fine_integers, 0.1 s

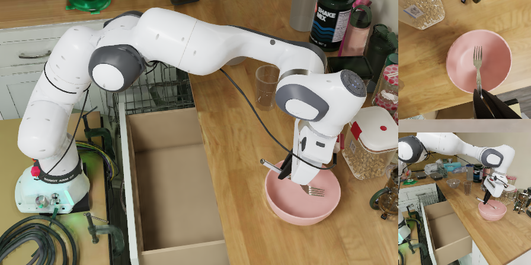R 572 -245 410, -27 12 -95, -37 -93 -1, 11. Camera 206 -950 1436, 13 65 -75, 98 -20 0
57174,-24530,40998,-29864,5720,4532,1140

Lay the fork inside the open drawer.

52895,-23747,44580,-29990,6012,4192,0
